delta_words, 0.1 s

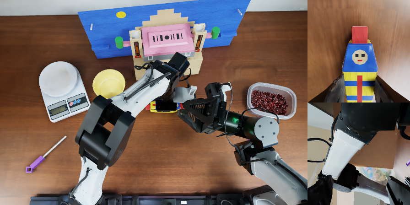R 71 616 207, -96 -16 23, -15 99 4, 60. L 37 857 308, 9 100 0, 4 0 -100, 37. Camera 895, -1 94 35, 100 1 0

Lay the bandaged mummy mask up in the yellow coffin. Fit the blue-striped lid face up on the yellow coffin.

R right 0 tipaway 0 close 1 L open 17
